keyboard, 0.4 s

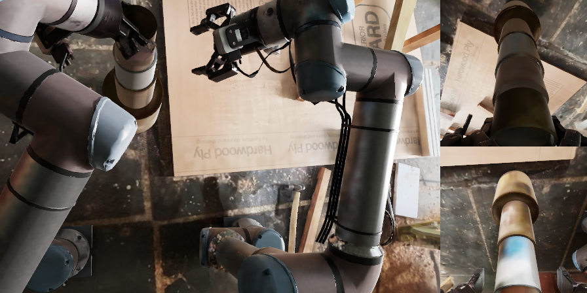R 115 624 300, -64 77 -2, 3 0 -100, 87. L 0 548 298, 48 82 30, -53 0 85, 72. Camera 1118, 27 95 15, 96 -27 0

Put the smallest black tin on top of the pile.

L> f4 x40
